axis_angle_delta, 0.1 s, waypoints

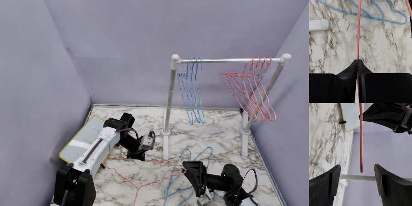R 239 -72 175, 17 98 -10, 11 9 99, 63. L 285 116 174, -18 -72 -67, -98 13 12, 3. Camera -47 62 896, 69 1 -72, 3 -100 1

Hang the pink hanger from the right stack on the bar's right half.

right position: 0.1 2.0 0.2; rotation: 0.06 0.15 0.99 4.6; gripper: 6.3
left position: -0.1 0.1 -0.2; gripper: 0.0
